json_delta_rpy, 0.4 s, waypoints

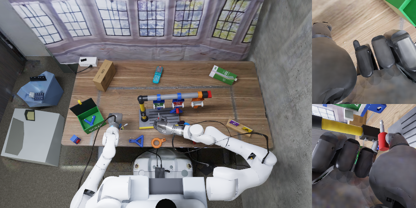R 420 31 180, 83 21 -52, 9 -96 -25, 15, tips -49 -148 236, -47 -173 236, -21 -141 139, -5 -146 136, 10 -155 126. L 433 298 94, 3 14 -99, 96 28 7, 54, tips -52 131 230, -52 197 230, -19 148 133, 3 148 132, 18 157 122. Camera -38 34 1387, 43 1 -90, -1 -100 -2

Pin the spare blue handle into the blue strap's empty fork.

{"right": {"position": {"x": -0.2, "y": 0.1, "z": 0.0}, "rotation": {"roll": 0.0, "pitch": 0.1, "yaw": 0.1}, "grip": 0.00, "thumb": {"thumb_x": 0.0, "thumb_y": 0.1, "thumb_z": 0.1}}, "left": {"position": {"x": -27.9, "y": -45.1, "z": -13.5}, "rotation": {"roll": 6.4, "pitch": 2.7, "yaw": -16.0}, "grip": 0.72, "thumb": {"thumb_x": -2.6, "thumb_y": -6.4, "thumb_z": 0.4}, "index": {"index_x": -3.0, "index_y": 7.7, "index_z": 0.3}}}
